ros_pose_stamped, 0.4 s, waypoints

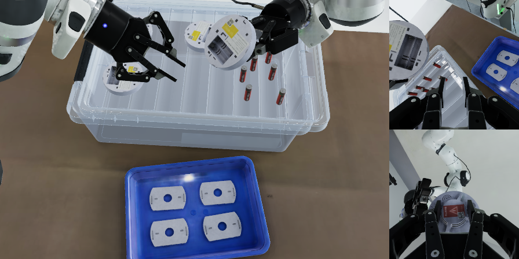R 461 -29 402, -76 64 10, -58 -74 35, 46. L 425 84 384, -13 -79 -60, -70 50 -51, 28. Camera 1 13 910, 50 4 -87, 7 -100 -1
right_pose: {position: {x: 0.4611, y: -0.0290, z: 0.4021}, orientation: {x: -0.581, y: 0.337, z: 0.730, w: 0.126}}
right_gripper: {position: 0.0456}
left_pose: {position: {x: 0.4254, y: 0.0842, z: 0.3843}, orientation: {x: 0.315, y: -0.836, z: 0.390, w: 0.224}}
left_gripper: {position: 0.0275}

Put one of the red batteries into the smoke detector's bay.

right_pose: {position: {x: 0.4180, y: -0.0303, z: 0.4213}, orientation: {x: -0.539, y: 0.324, z: 0.752, w: 0.195}}
right_gripper: {position: 0.0052}
left_pose: {position: {x: 0.4369, y: 0.0671, z: 0.3431}, orientation: {x: 0.415, y: -0.787, z: 0.382, w: 0.250}}
left_gripper: {position: 0.0364}
